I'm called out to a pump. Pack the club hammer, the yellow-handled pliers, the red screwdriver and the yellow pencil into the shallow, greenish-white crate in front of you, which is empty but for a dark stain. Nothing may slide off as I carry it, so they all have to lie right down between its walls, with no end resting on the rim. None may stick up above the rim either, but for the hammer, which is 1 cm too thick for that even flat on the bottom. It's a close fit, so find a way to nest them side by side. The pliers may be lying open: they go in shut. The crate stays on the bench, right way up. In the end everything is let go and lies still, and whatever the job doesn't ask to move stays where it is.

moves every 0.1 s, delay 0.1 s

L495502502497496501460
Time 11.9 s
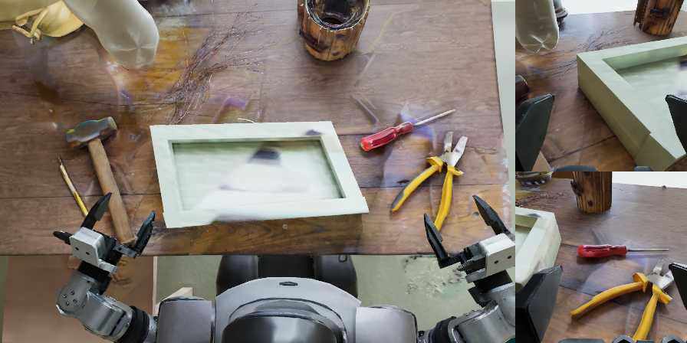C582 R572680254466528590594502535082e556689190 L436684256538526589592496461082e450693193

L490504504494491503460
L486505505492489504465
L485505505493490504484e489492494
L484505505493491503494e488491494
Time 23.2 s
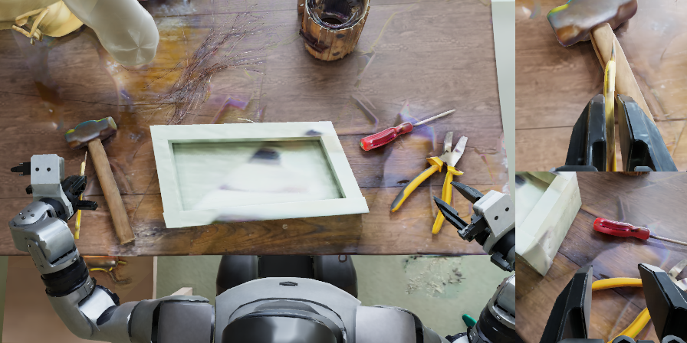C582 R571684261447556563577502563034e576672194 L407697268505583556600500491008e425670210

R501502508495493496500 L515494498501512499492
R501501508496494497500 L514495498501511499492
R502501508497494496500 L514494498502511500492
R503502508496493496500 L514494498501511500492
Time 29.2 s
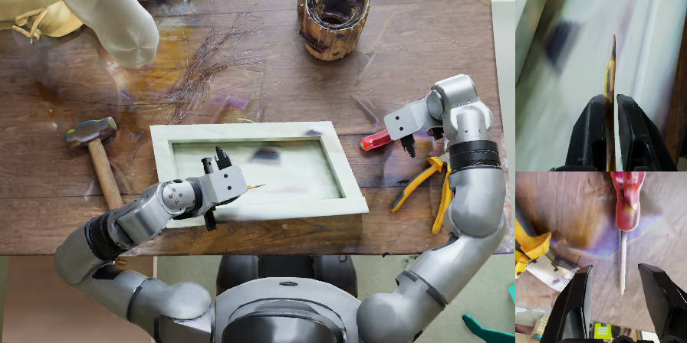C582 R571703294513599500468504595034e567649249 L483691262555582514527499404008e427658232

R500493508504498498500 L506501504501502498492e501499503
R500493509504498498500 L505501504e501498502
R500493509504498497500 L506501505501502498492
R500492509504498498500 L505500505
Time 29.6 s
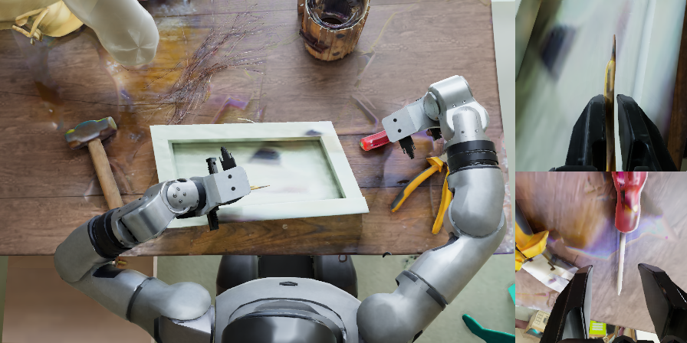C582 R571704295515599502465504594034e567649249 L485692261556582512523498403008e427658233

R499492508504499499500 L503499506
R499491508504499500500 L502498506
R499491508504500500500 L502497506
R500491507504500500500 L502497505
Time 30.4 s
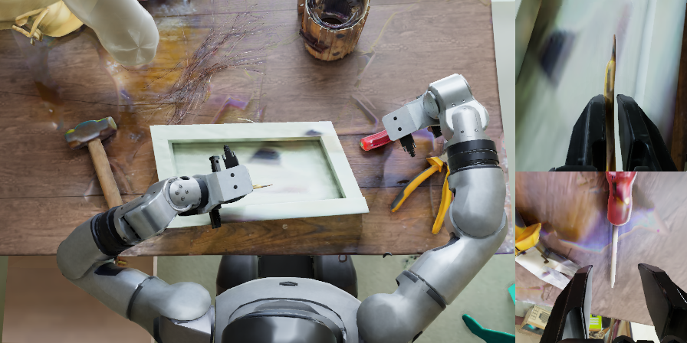C582 R571702297516599505464501593034e567648249 L486692262557581512522498403008e427659234

hold
hold
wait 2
R501506500499501500500 L500504502
R501512501 L501508504500500501492
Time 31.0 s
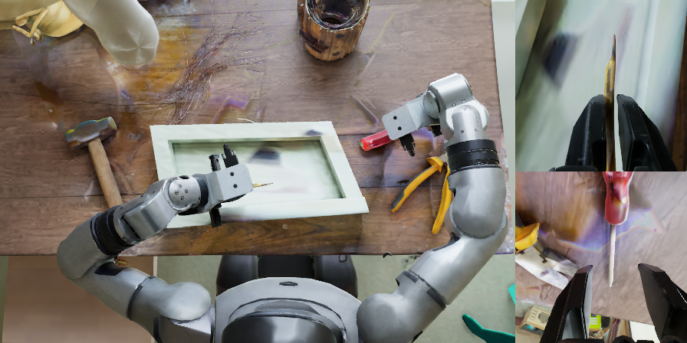C582 R571702297516599506464500593034e566648249 L486692263557581513523499403008e427659234

R502511500 L501508503
R503512499 L501511500
R502514498 L501513499
R502517498 L502516499
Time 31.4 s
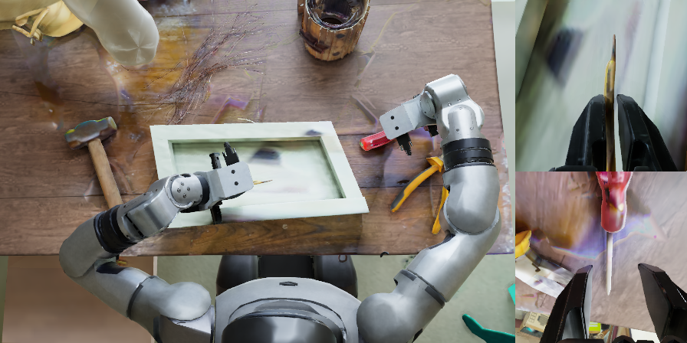C582 R571706297515599505464500593034e565650250 L485695264556582513524500403008e428660234

R502517498 L502516500
R502517499 L502517500
R503515498 L502514499
R503513498 L503511498
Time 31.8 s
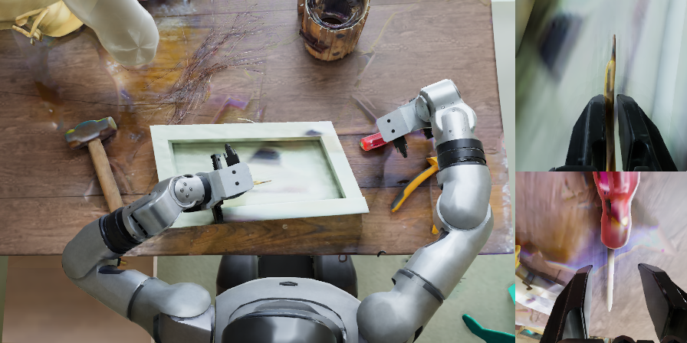C582 R570711297515599505464500593034e564653251 L485701264556582513524499403008e427663233

R503510498 L502508499
R502508498 L502506498
R502506498 L502505498
R502505498 L503504498
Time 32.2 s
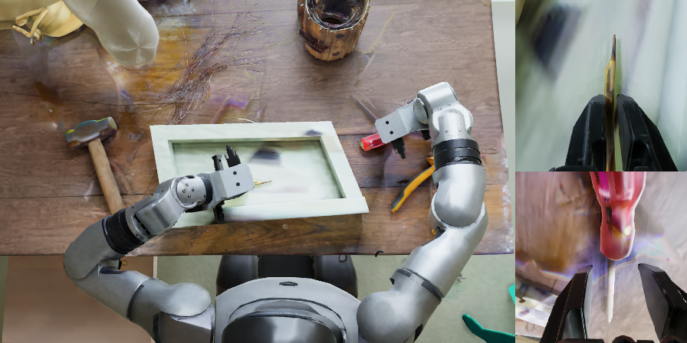C582 R571714297515599506464500593034e563654251 L485703264556582514524500403008e428664232

R502504498499501499466 L503502498500501500514
R502503497499501499466 L502502497500501500507
R502503497499501499480 L501502497
R501502497499500499495 L501502497
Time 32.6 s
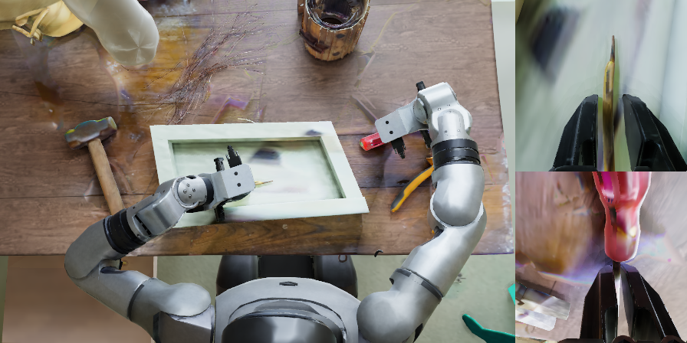C582 R571714297515599506465500594005e563655251 L486703264556582514524501403015e428664232

R502502497499500500495 L501502497
R501502498499500500495 L501502496
R501502498 L501502497
R501496498 L500496497
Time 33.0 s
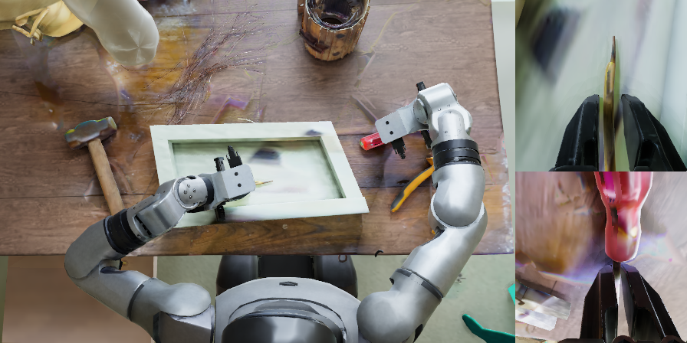C582 R571714297515599506465500594005e563654251 L486703264556582515524501403015e428664232

R501490499 L500490498
R499485500 L500484498
R498481503 L501479501
R496480504 L501479501
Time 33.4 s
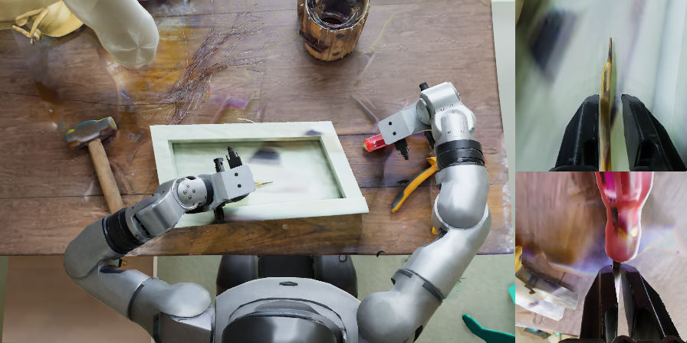C582 R572711296517598504465503594005e564653250 L486700263555582513523500403015e428663233

R496479504 L501479502
R496479504 L501479502
R496480504 L500481502
R496486504 L500487501
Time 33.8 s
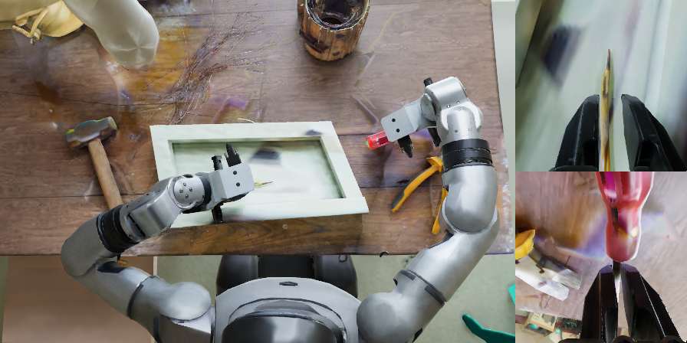C582 R572705296517598504465503594005e566650250 L486694264555582513523500403015e428660235

R496492504 L500492502
R496495504 L501495502
R496495504 L501495503
R496495504 L501495503
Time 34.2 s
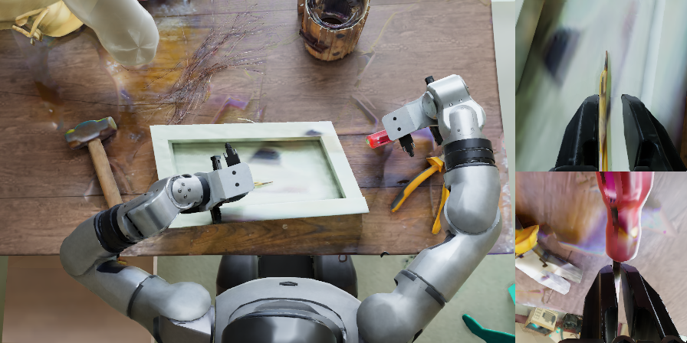C582 R572704296517598503465503594005e566649250 L486694263555583512523499403015e428659235

R496495504 L501495503
R497496503 L501496502
R498498502 L501498502
hold
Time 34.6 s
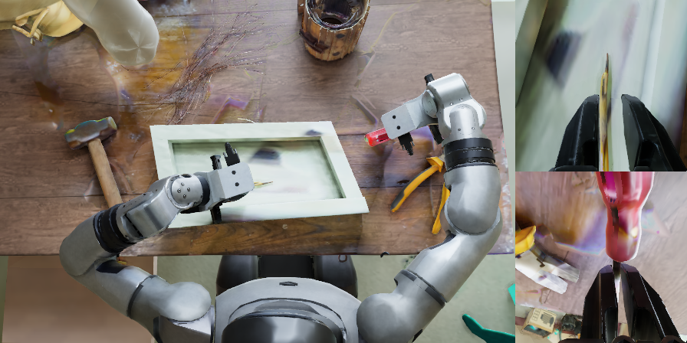C582 R571703297516599505465501594005e566649250 L486692263556582513523500403015e428659235

hold
hold
R499494500 L495499501499495501540
R498488499 L490499502499490503540
